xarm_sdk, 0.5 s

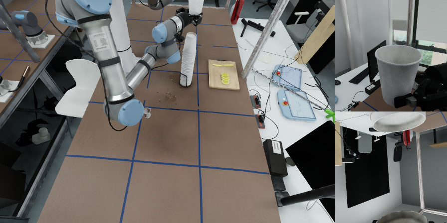R 501 -120 547, 58 81 -2, -81 58 9, 69. L 438 -47 588, 52 -77 -37, -83 -56 0, 88. Camera 409 -1123 1010, -3 57 -82, 100 7 2
right.set_servo_cartesian([501.1, -120.1, 547.1, 100.3, 84.6, 154.6])
right.set_gripper_position(671)
left.set_servo_cartesian([437.9, -47.1, 588.2, -179.7, -68.1, -56.2])
left.set_gripper_position(850)

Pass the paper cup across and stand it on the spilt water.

right.set_servo_cartesian([501.0, -120.1, 547.1, 99.9, 84.5, 154.2])
right.set_gripper_position(673)
left.set_servo_cartesian([494.5, -132.7, 589.5, -179.1, -69.5, -56.7])
left.set_gripper_position(848)
